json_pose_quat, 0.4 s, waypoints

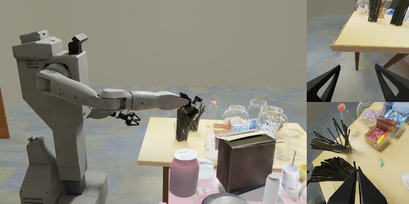R 837 -58 181, 35 62 -70, 70 -67 -25, 5. L 446 239 -5, 93 0 -38, 1 -100 2, 89. Base. Camera 733 -1734 881, -8 94 -34, 100 9 0
{"right": {"position": [0.837, -0.058, 0.181], "rotation": [0.252, -0.866, -0.318, -0.292], "gripper": 0.005}, "left": {"position": [0.446, 0.239, -0.005], "rotation": [0.007, 0.830, 0.008, 0.557], "gripper": 0.089}, "base": [0.000, 0.000, 0.000]}

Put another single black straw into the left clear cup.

{"right": {"position": [0.876, -0.062, 0.335], "rotation": [0.232, -0.876, -0.302, -0.296], "gripper": 0.002}}
